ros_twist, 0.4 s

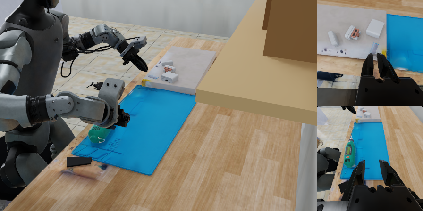R 266 -145 138, 18 79 -59, 97 -24 -1, 32. L 255 327 60, 73 -12 -67, -14 -99 2, 10. Camera 460 -918 648, -10 85 -51, 99 12 0

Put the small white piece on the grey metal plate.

right_twist: {linear: {x: 0.000, y: 0.000, z: 0.000}, angular: {x: 0.00, y: 0.00, z: 0.00}}
right_gripper: {position: 0.032}
left_twist: {linear: {x: 0.060, y: -0.013, z: -0.025}, angular: {x: -0.01, y: 0.00, z: 0.00}}
left_gripper: {position: 0.000}
